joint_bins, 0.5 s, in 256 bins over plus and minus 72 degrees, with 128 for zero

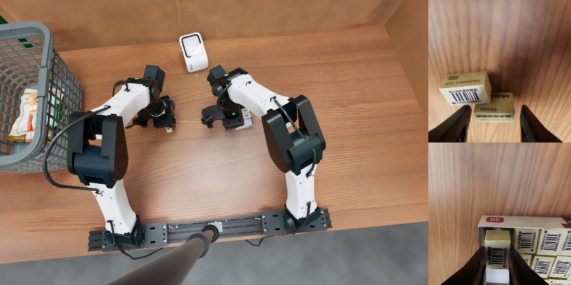R joints 25 122 88 -61 1 -70, 350 -90 38, -3 -3 -100, 99 10 -3, 19. L joints -12 121 82 -47 13 -109, 386 119 27, 3 -25 -97, 100 8 1, 42. Camera 20 -10 824, 32 -2 -95, -9 -100 -1

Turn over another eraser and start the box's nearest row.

128 128 129 127 128 128 19 128 128 128 128 128 128 103
